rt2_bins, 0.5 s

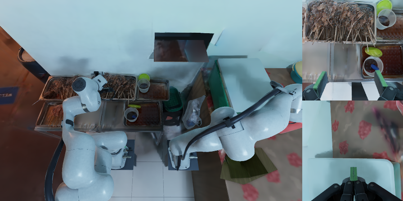R 247 -903 334, 60 -36 -71, -76 1 -65, 1. L 344 315 272, 44 -1 -90, 2 -100 2, 91. Camera -172 -19 1125, 46 0 -89, 0 -100 0

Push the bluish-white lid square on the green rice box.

0 160 108 119 132 173 132 255 128 128 128 128 128 128 0
